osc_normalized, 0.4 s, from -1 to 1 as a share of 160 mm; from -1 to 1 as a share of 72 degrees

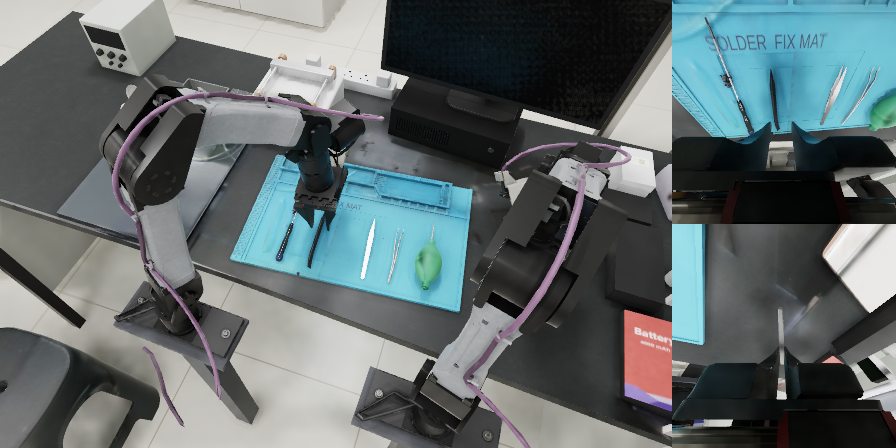R 307 -340 64, 16 -6 -99, 57 -81 14, 6. L 262 67 62, 12 -8 -99, 10 -99 9, 32. Camera -199 -146 783, 53 21 -82, 36 -93 0

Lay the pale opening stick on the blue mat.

[-0.054, 0.437, 0.134, 0.024, 0.024, -0.073, 1.00, -0.007, 0.430, 0.165, 0.017, 0.030, 0.009, 0.25]
